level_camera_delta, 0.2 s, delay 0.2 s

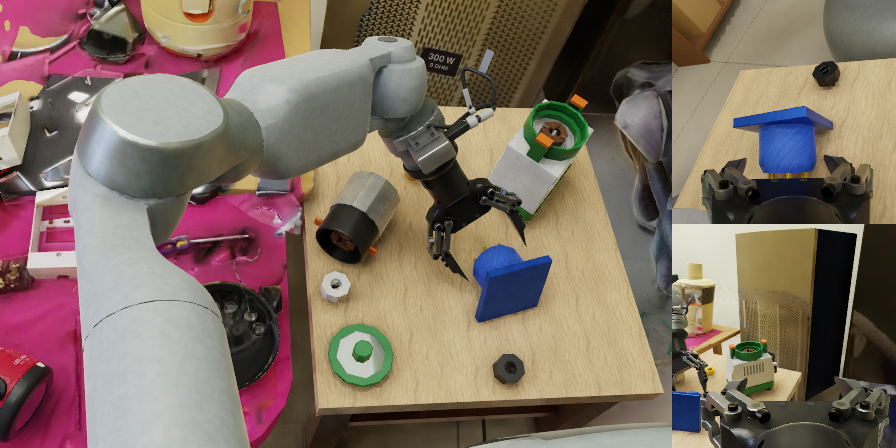R 644 607 358, -43 27 86, 89 -2 45, 97. L 326 824 460, 63 69 -36, -77 48 -42, 86. Camera 869, 12 85 51, 99 -14 0

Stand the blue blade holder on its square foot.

L505509495500500501499
